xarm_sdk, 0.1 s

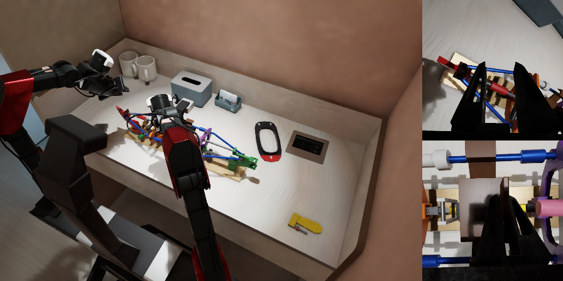R 366 10 116, 64 8 -76, 10 -100 -2, 5. L 349 264 200, 70 4 -71, 49 -75 44, 24. Camera -192 -428 854, 57 35 -74, 52 -85 0
right.set_servo_cartesian([366.1, 10.3, 115.7, -178.5, -40.2, 4.6])
right.set_gripper_position(40)
left.set_servo_cartesian([349.0, 263.5, 199.6, 147.9, -33.2, 52.2])
left.set_gripper_position(201)

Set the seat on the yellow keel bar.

right.set_servo_cartesian([366.1, 10.8, 108.8, -179.5, -39.9, 5.4])
right.set_gripper_position(0)
left.set_servo_cartesian([349.2, 263.6, 199.6, 147.9, -33.3, 52.2])
